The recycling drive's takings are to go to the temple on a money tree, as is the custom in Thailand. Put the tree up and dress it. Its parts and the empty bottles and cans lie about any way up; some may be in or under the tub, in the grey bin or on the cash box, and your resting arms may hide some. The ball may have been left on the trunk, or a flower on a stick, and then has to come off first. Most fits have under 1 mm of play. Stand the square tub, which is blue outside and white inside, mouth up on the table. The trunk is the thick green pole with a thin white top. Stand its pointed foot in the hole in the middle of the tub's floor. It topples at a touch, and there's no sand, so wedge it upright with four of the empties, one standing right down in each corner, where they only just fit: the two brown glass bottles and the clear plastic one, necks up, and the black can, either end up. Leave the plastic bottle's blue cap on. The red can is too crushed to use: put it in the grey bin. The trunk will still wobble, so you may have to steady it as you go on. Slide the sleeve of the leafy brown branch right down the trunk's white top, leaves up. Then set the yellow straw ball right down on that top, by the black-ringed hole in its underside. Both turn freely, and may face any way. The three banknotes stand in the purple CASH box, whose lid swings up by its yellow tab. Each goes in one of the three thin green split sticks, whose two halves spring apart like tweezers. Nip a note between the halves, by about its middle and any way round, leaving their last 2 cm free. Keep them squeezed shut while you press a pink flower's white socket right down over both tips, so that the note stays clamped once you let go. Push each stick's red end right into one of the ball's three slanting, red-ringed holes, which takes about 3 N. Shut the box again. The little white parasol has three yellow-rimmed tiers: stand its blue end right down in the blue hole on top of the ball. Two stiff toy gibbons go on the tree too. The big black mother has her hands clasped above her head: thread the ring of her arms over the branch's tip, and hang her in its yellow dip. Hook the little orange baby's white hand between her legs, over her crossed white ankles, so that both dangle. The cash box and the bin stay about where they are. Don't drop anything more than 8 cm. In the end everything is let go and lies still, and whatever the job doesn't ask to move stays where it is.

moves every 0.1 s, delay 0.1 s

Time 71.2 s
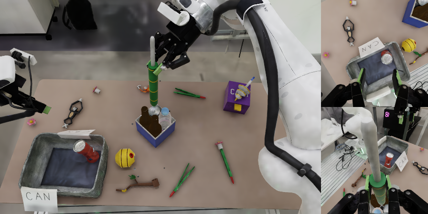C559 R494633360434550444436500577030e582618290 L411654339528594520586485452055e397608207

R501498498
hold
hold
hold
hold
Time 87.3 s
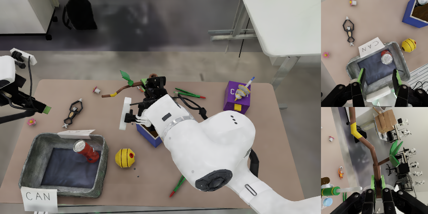C559 R490636353457529586516409539011e594606220 L411654339528594520586485452055e396608207

R498504509
R498507505e481505497
R502513510e476505499
R502507509
R500504506
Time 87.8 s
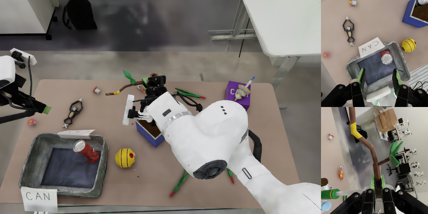C559 R490640357457529586516409539011e585607222 L411654339528594520586485452055e396608207

R500503505
R501502505
R501502505e505496509
R500502505e509494511
R499502505
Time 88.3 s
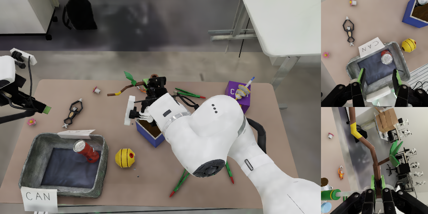C559 R490644359457529586516409539011e582607224 L411654339528594520586485452055e396608207

R500499504
R501496502
R501496501
R501496501
R500496501
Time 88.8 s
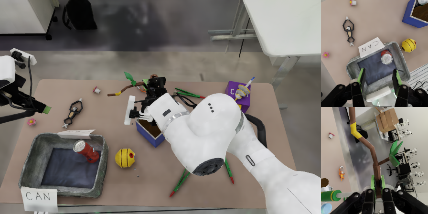C559 R490645359457529585516409539011e584606226 L411654339528594520586485452055e396608207

R500496501
R500497501
hold
hold
hold
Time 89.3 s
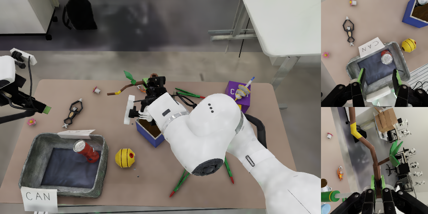C559 R490644359457528586517409538011e584606226 L411654339528594520586485452055e396608207

hold
R501506500501500500490
R501513500
R500514500502500501490
R499510500
R500507500
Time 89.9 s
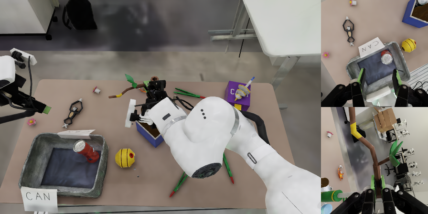C559 R490649360458526587517408536011e585605228 L411654339528594520586485452055e396608207

R501507499
R500506499
R499507499
R498507499
R498507498
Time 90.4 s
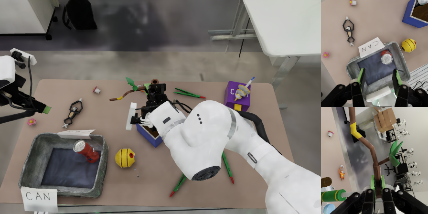C559 R490652359458526587517408536011e586605229 L411654339528594520586485452055e396608207

R498507498500499499490
R498506498
R499504499
R499502499
hold
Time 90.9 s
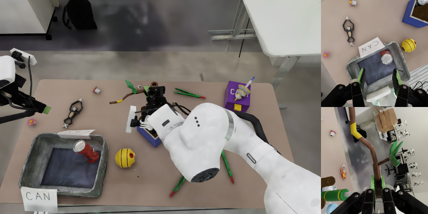C559 R490654358457527586516408536011e587604229 L411654339528594520586485452055e396608207

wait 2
R499504499
R499507499
R499511499
R499513500
R500514500
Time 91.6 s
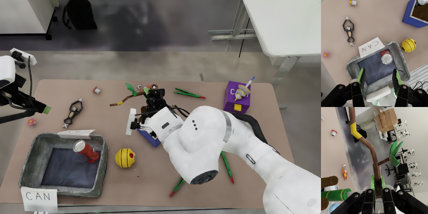C559 R489657358457526587516408536011e587604231 L411654339528594520586485452055e396608207

R500515500
R500514500
R499508500
R499507499
R500507499
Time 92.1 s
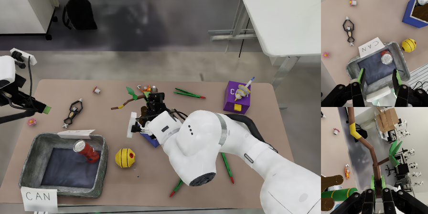C559 R489661358457526586516408536011e588604233 L411654339528594520586485452055e396608207

R500510500
R500511500
R500510500
R500505500
R499502499
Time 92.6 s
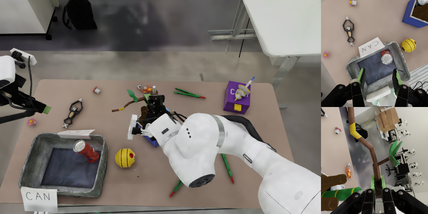C559 R489665358457526587516408536011e588603234 L411654339528594520586485452055e396608207

R499502500
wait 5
R500509500
R500516500
R500514500
R500510500
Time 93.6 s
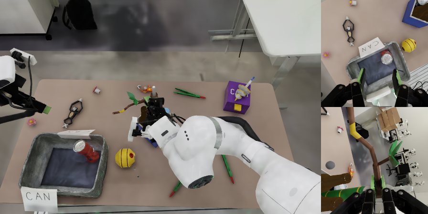C559 R489670358457527586516408537011e588603236 L411654339528594520586485452055e396608207

R501508500
R501511499
R500507500
R500504500
R500505500
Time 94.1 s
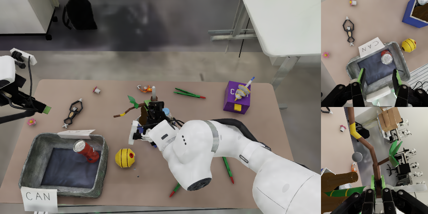C559 R489674358457527586516408536011e588603238 L411654339528594520586485452055e396608207

R500507500
R500508500
R501507500
R501504500
R501504499
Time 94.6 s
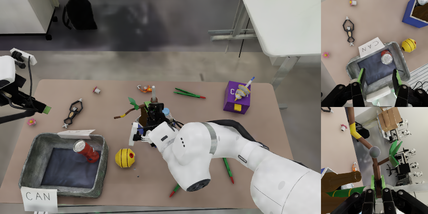C559 R489676358457526587516408536011e588603240 L411654339528594520586485452055e396608207

R501503499
R501503499
R501503499
R501503499
R501503499
R501503499
R501503499
R501503499
R501503499
R501503499
R501503499
R501503499
R501502499500500500524
R501500499500500500524
R501500499500500500523
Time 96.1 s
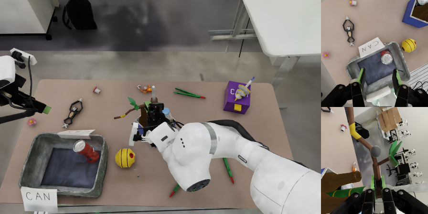C559 R489677358457527586516408536020e588603240 L411654339528594520586485452055e396608207

R500496501501501500515
R499495502501500500506
R499495502
R503490495
R506485488
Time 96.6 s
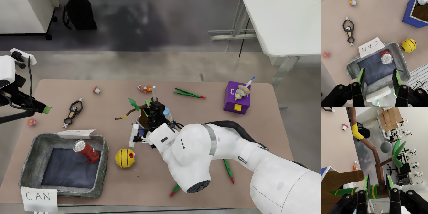C559 R489677358457527586516408536035e588603237 L411654339528594520586485452055e396608207

R511480478
R512480474
R510480484500504504500 L501498488500503502533
R506480494498506507500 L502496476500506504533
R505481499497507508500 L505494465500508506531
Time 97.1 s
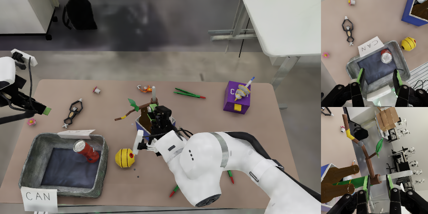C559 R494668349459525588523410536035e589606221 L412653335526595519584487448066e396609204

R506479498497507509500 L508495464500509507522
R506476496498507509500 L509498467500508506513
R507478494498507509500 L511499469500509506505
R509479496497508510500 L512500467500510507500
R509480496498507509500e506506485 L512500471500509507500
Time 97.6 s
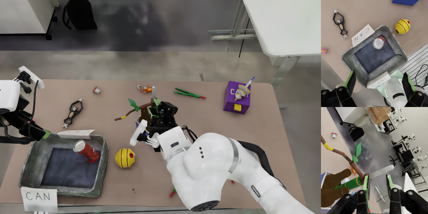C559 R497659347466524591541417538035e589609213 L417651319520597515576495435088e395615194

R510480496498507509500e510505486 L516503475500510507500
R512480495497507511500 L519506476499511507500
R511483496497506509500 L518507480499509506500
R513482495498506509500 L520509484500509506500
R514483495497506511500 L522514487499511506500
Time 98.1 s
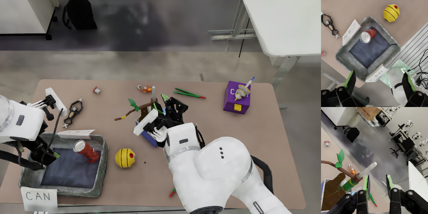C559 R503649346473524593562430536035e593612206 L427653306510599511561502421088e392619189

R513483496497505509500 L521514490499509506500
R515485495497504508500 L521516495499508506500
R517486496496505510500 L521519499499509506500
R518485496497505510500 L524522499499509506500
R519487495496504509500 L522523503499508505500
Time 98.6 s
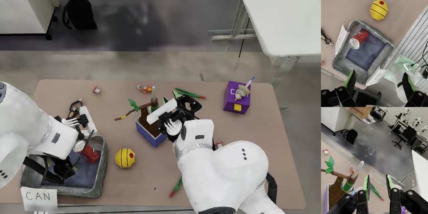C559 R511642344477526594577446534035e601613203 L440663303501600507545506411088e391617192

R520489496495504510500 L519524505498508504500
R522488496495503510500 L520527507498508504500
R523489495495502509500 L520528509499507504500
R525490495494502509500 L518527510499507504500
R526491496493502509500 L517527510499507504500
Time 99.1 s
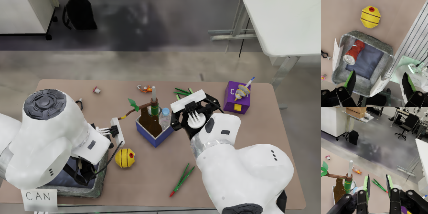C559 R522637343477532592587465534035e613615201 L450676306495600504532505405088e393611201

R527492496492501509500 L517529513499506504500
R528494496492500508500 L515529514499506503500
R529496496491499508500 L515529513498506503500
R529497496490498507500 L514529513498505503500
R529499497490497505500 L513529514499505503500
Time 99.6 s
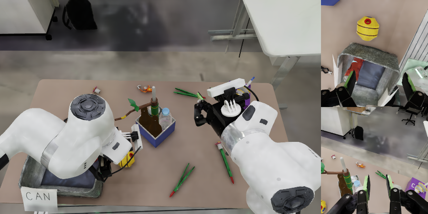C559 R536636342473542586592484537035e631620203 L458692312490599501521503402088e398606214

R529499498489497505500 L513529515500505503500
R528501498489497504500 L512529515499505503500
R528501498489496503500 L512530516499505503500
R528502498489496502500 L511529517499504502500
R531504499486495501500e525514509 L510529517499504502500
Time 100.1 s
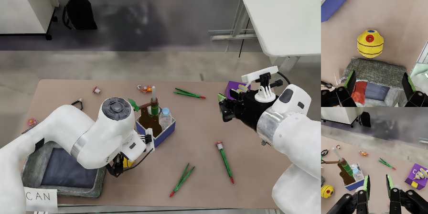C559 R551638342465557574590499543035e648626208 L464708320486599499512501401088e405603229

R533506499484495501500e521512510 L510528516499504502500
R523502500489496501500 L507519512500503502500
R522504500490496499500 L505512508500502501500
R526510500486495497500 L503507505
R522505501489496499500 L502506504
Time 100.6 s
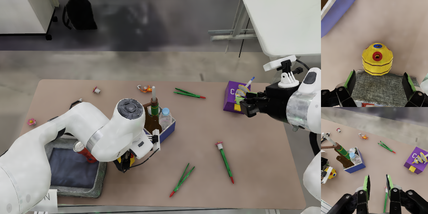C559 R565643342462574556587508548035e656630213 L468717325484599498507500400088e409602241

R520503502490496498500 L501505503
R522512500487496495500
R533515504483495494500 L500498500
R531511505483494495500
R526514503483495493500
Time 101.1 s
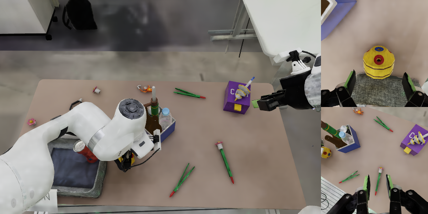C559 R578650343465588532584514552035e656626221 L468718325484599498507499400088e409602243

R526515504484496492500
R517506509490501495500e482481514
R507499511496507498500e483485506
R503497516498513498500
R506500521497517497500
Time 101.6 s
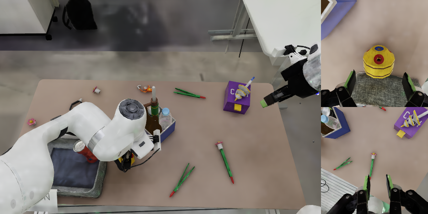C559 R585654347474595518588515545035e649618229 L468718325484599499507500400088e409602242

R506500528497518497500
R505500529497518497500
R507502531497518497500
R508504532498518497500
R507507534499518498500
